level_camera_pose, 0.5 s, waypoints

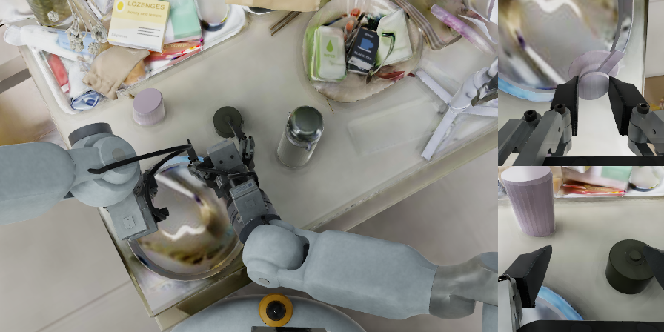R -73 1161 304, -38 48 79, 90 0 43, 81. L -193 1127 172, -1 100 0, -93 0 -38, 26. Camera 1243, 0 98 20, 100 0 0
R482790326462548579590500543081 L452782293499600500407500462026

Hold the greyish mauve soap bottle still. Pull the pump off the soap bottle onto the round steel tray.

R489796324473547584595500531082 L458792291500600500407500463000
